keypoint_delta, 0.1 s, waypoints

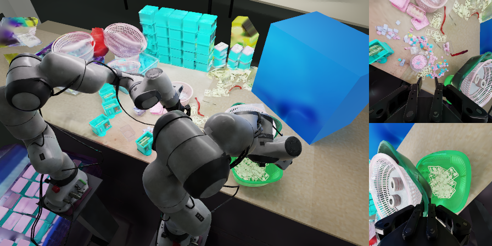R 343 914 591, -7 88 48, 6 48 -88, 12. L -5 857 746, 33 94 9, 90 -34 27, 39. Camera 1117, 0 76 65, 100 0 0

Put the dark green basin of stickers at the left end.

R420499551500508487500496509 L419488530506492510518496510
